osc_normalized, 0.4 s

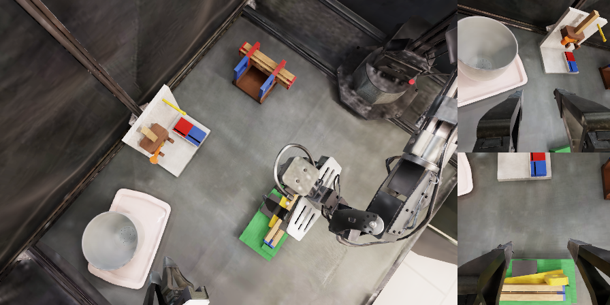R 53 -61 179, 64 9 -76, 10 -99 -4, 61. L 120 203 199, 76 -33 -56, -6 -90 44, 36. Camera 97 35 766, 12 -14 -98, -77 -64 0

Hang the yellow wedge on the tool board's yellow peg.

[-0.286, -0.113, -0.146, 0.009, -0.054, 0.015, -0.91, 0.000, 0.000, 0.000, 0.000, 0.000, 0.000, -0.15]
